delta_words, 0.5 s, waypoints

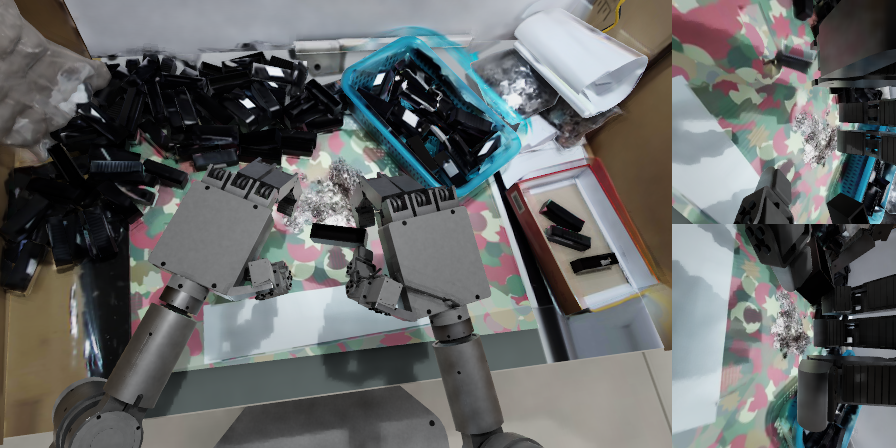R 105 510 185, -40 87 29, -26 20 -94, 17, tips -59 -77 128, -64 -103 127, -35 -109 116, -6 -90 65. L -11 545 191, 40 92 1, -5 1 100, 64, tips -58 75 134, -69 146 128, -47 172 130, -11 105 33. Camera 655, 12 92 36, 99 -13 0

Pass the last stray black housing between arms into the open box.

R right 105 away 31 tipright 6 close 1t500500500m500500500r500500499 L left 116 down 18 away 25 tipnear 14 ccw 4 tipleft 10 open 60t497476511i478541500m478540493r500500500
